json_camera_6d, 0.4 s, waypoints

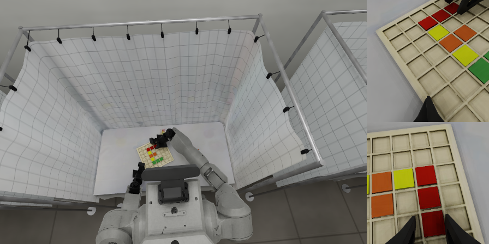R -211 184 1400, -63 50 59, -31 -86 40, 32. L -288 325 1331, 7 -43 90, 98 20 2, 0. Camera 1355, 0 -45 -90
{"right": {"position": [-0.211, 0.184, 1.400], "rotation": [-0.710, -0.069, -0.701, -0.313, -0.861, 0.401], "gripper": 0.032}, "left": {"position": [-0.288, 0.325, 1.331], "rotation": [0.192, -0.881, -0.431, 0.979, 0.204, 0.019], "gripper": 0.000}}

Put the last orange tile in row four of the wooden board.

{"right": {"position": [-0.199, 0.174, 1.374], "rotation": [-0.723, -0.151, -0.675, -0.198, -0.890, 0.411], "gripper": 0.047}, "left": {"position": [-0.288, 0.326, 1.331], "rotation": [0.179, -0.886, -0.427, 0.981, 0.192, 0.013], "gripper": 0.000}}
